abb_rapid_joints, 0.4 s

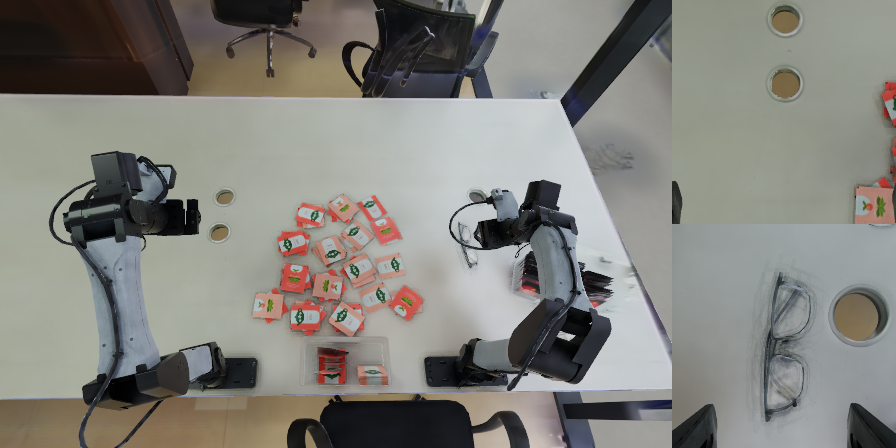R joints -19 84 66 -52 -13 -27, 319 -379 139, 40 11 -91, 19 -98 -3, 61. L joints 13 76 98 -84 5 10, 273 356 304, 48 1 -88, 2 -100 0, 98. Camera -88 38 969, 46 -3 -89, -1 -100 2
T_ROB_R: MoveAbsJ [-19.3,83.6,66.3,-52.4,-13.2,-27.4], vmax, fine, tool0;
T_ROB_R: g_MoveTo 61.5;
T_ROB_L: MoveAbsJ [12.7,76.1,97.8,-83.5,5.4,10.3], vmax, fine, tool0;
T_ROB_L: g_MoveTo 98.2;

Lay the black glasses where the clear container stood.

T_ROB_R: MoveAbsJ [-19.6,83.6,66.8,-52.5,-12.0,-27.4], vmax, fine, tool0;
T_ROB_R: g_MoveTo 61.9;
